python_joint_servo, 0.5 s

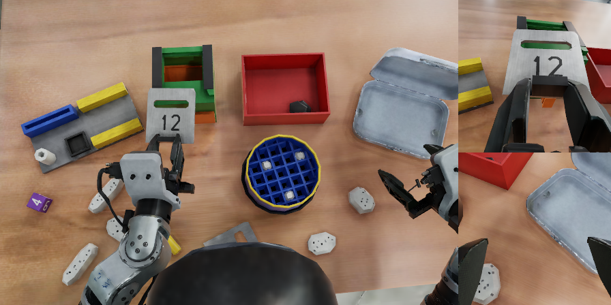R joints -7 -21 -42 -30 -15 51 82, 239 -270 92, 72 34 -60, 42 -91 -2, 82. L joints -4 31 -16 -51 -45 36 40, 283 102 120, 95 -13 -28, -10 -99 13, 26. Camera 113 16 689, 25 -1 -97, -4 -100 0
right.servo_j([-0.118, -0.372, -0.729, -0.519, -0.264, 0.882, 1.431])
right.gripper.move(0.082)
left.servo_j([-0.072, 0.533, -0.277, -0.883, -0.787, 0.620, 0.703])
left.gripper.move(0.026)

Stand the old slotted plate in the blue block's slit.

left.servo_j([0.042, 0.595, -0.285, -0.610, -0.462, 0.084, 0.358])
left.gripper.move(0.000)
